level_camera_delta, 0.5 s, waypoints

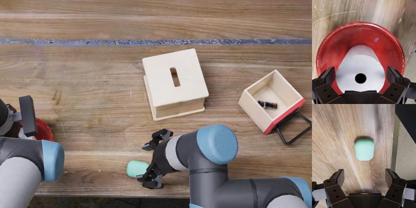R -29 952 254, -52 85 10, -18 0 -98, 68. L -350 972 313, 1 100 0, 26 0 -97, 85. Camera 1046, 0 92 40, 100 0 0

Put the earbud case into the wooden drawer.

R500561500500500500501 L504439502499500500501
